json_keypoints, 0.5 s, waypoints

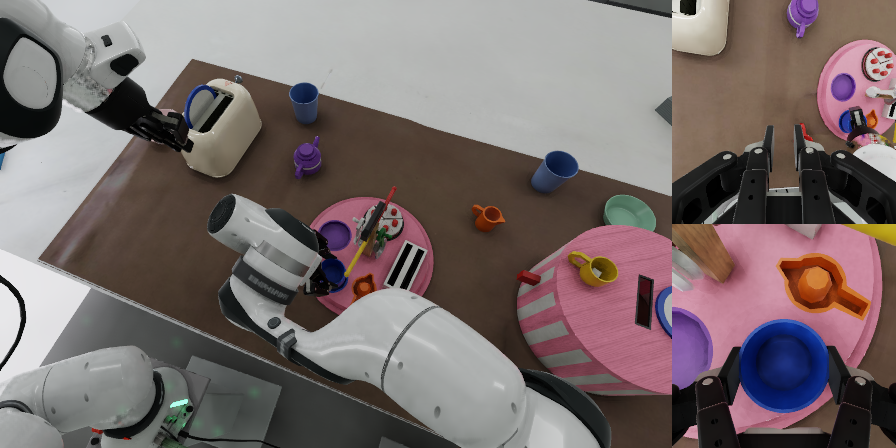R 391 103 60, 20 -46 -86, -92 -38 0, 64. L 428 398 346, 25 -22 -94, 8 -97 24, 21. Camera 151 -4 859, 40 16 -90, 36 -93 -1
{"right": {"points": [367.9, 159.0, 163.6, 430.4, 119.5, 60.1, 352.4, 87.1, 59.9]}, "left": {"points": [398.0, 424.7, 458.6, 429.9, 378.9, 350.5, 426.9, 418.1, 340.6]}}

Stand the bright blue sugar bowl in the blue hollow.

{"right": {"points": [367.5, 156.4, 159.0, 411.6, 109.1, 55.6, 370.9, 92.3, 55.3]}, "left": {"points": [398.0, 424.6, 458.5, 429.9, 379.1, 350.2, 426.9, 417.9, 340.5]}}
